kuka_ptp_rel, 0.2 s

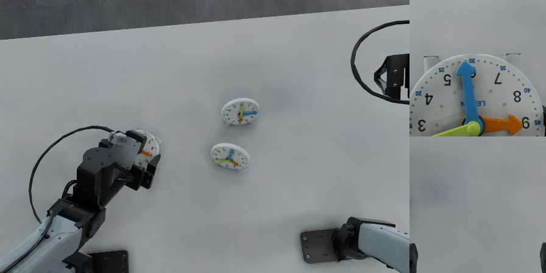R joints -13 77 98 -83 -6 -12, 277 -345 303, 47 0 -88, 1 -100 0, 98. L joints -26 68 12 16 4 4, 259 158 36, 66 -40 -64, -53 -85 -1, 92. Camera 55 20 802, 28 -3 -96, -10 -100 0

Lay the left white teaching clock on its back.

L: PTP_REL {A1 0.12, A2 1.54, A3 -0.03, A4 0.69, A5 0.13, A6 -0.03}
L: GRIP(82.6)
